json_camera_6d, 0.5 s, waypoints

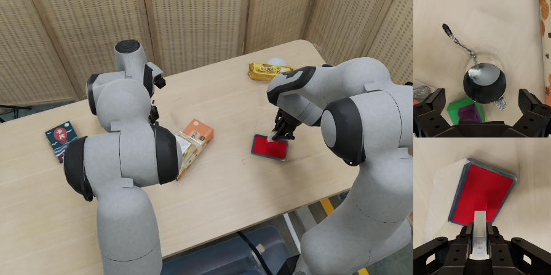R 240 -11 1326, -34 52 78, 11 85 -52, 14. L -217 -81 1337, 0 52 85, 71 60 -37, 85. Camera 1219, 0 -52 -85
{"right": {"position": [0.240, -0.011, 1.326], "rotation": [0.935, 0.088, 0.345, 0.111, 0.848, -0.519], "gripper": 0.014}, "left": {"position": [-0.217, -0.081, 1.337], "rotation": [0.707, -0.603, 0.370, 0.707, 0.603, -0.369], "gripper": 0.085}}

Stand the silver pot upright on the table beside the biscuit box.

{"right": {"position": [0.240, 0.001, 1.341], "rotation": [0.934, 0.091, 0.345, 0.109, 0.848, -0.519], "gripper": 0.000}, "left": {"position": [-0.216, -0.061, 1.363], "rotation": [0.707, -0.603, 0.370, 0.707, 0.601, -0.372], "gripper": 0.085}}
